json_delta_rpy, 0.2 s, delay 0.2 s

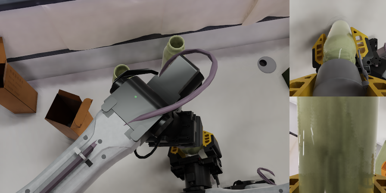R 159 -124 116, 90 -19 -39, 0 90 -44, 56. L 153 -79 214, -12 -39 -91, -23 -89 40, 46. Camera 46 18 802, 34 -6 -94, -18 -98 0

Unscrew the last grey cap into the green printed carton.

{"right": {"position": {"x": 25.8, "y": 1.0, "z": 9.7}, "rotation": {"roll": 8.4, "pitch": -2.2, "yaw": -9.6}, "grip": 0.16}, "left": {"position": {"x": 22.0, "y": 31.9, "z": 26.0}, "rotation": {"roll": 0.2, "pitch": -5.2, "yaw": 8.6}, "grip": 0.00}}
